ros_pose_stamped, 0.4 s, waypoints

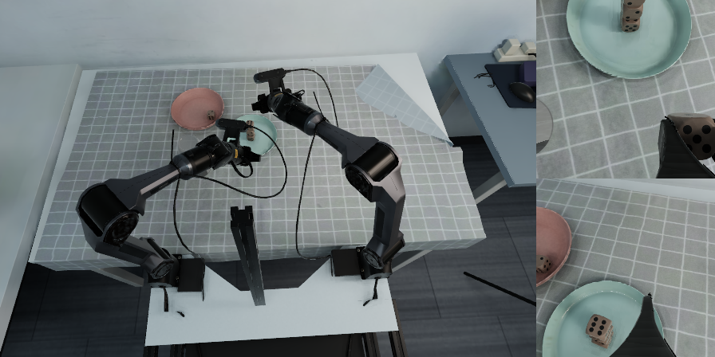R 462 -31 192, 73 14 -67, 21 -98 2, 49. L 292 67 145, 47 -20 -86, -26 -96 8, 26. Camera -196 -7 937, 46 0 -89, -4 -100 -2
right_pose: {position: {x: 0.4622, y: -0.0310, z: 0.1916}, orientation: {x: -0.908, y: -0.099, z: -0.405, w: 0.035}}
right_gripper: {position: 0.0490}
left_pose: {position: {x: 0.2917, y: 0.0666, z: 0.1445}, orientation: {x: 0.958, y: -0.117, z: 0.252, w: 0.074}}
left_gripper: {position: 0.0255}

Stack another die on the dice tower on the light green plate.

right_pose: {position: {x: 0.4619, y: -0.0311, z: 0.1916}, orientation: {x: -0.909, y: -0.099, z: -0.404, w: 0.035}}
right_gripper: {position: 0.0495}
left_pose: {position: {x: 0.2809, y: 0.0497, z: 0.0748}, orientation: {x: 0.971, y: -0.121, z: 0.206, w: 0.034}}
left_gripper: {position: 0.0000}
